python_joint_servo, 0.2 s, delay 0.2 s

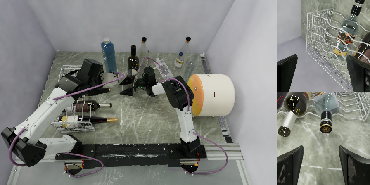R joints 28 130 69 52 -68 -9, 364 72 78, -11 99 -5, 99 12 2, 60. L joints -35 69 73 -52 -19 54, 297 202 269, 72 -8 -69, -69 -20 -70, 86. Camera -189 1 931, 52 -4 -85, -1 -100 4
right.servo_j([0.497, 2.267, 1.209, 0.909, -1.189, -0.149])
right.gripper.move(0.060)
left.servo_j([-0.619, 1.198, 1.282, -0.900, -0.338, 0.945])
left.gripper.move(0.086)

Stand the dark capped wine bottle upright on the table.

right.servo_j([0.542, 2.375, 1.271, 0.994, -1.094, -0.100])
left.servo_j([-0.581, 1.206, 1.308, -0.991, -0.340, 1.043])
left.gripper.move(0.087)
